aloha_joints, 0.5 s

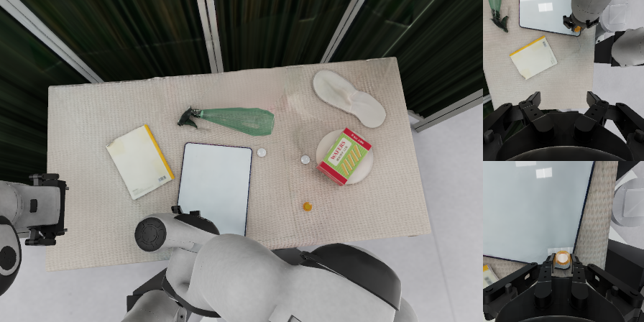R joints 35 19 20 -141 -17 158 116, 253 152 27, 0 0 -100, -100 1 0, 27. L joints 7 -39 10 -152 8 113 59, 324 360 306, 0 2 -100, -100 3 0, 85. Camera 278 -36 985, 17 -2 -98, -9 -100 0
[0.121, -0.686, 0.183, -2.646, 0.138, 1.970, 1.023, 1.00, 0.612, 0.331, 0.352, -2.463, -0.305, 2.757, 2.025, 0.32]

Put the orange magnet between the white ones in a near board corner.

[0.121, -0.686, 0.183, -2.646, 0.138, 1.970, 1.023, 1.00, 0.614, 0.342, 0.352, -2.447, -0.309, 2.753, 2.029, 0.00]
